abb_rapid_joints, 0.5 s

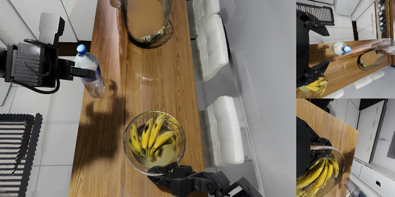R joints 14 -49 18 -147 5 33 53, 258 -36 73, 15 74 -65, 98 0 22, 11. L joints -98 45 -73 -76 148 69 69, 581 221 282, 44 -9 -89, -17 -98 1, 103. Camera 233 11 859, 40 -5 -92, -3 -100 4
T_ROB_R: MoveAbsJ [14.4,-49.1,18.1,-147.1,5.4,32.7,52.7], vmax, fine, tool0;
T_ROB_R: g_MoveTo 11.4;
T_ROB_L: MoveAbsJ [-97.8,45.3,-72.6,-76.0,147.8,69.1,69.1], vmax, fine, tool0;
T_ROB_L: g_MoveTo 103.0;

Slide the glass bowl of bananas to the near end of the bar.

T_ROB_R: MoveAbsJ [25.7,-52.4,14.2,-152.4,6.5,30.6,48.9], vmax, fine, tool0;
T_ROB_R: g_MoveTo 4.4;
T_ROB_L: g_MoveTo 102.6;
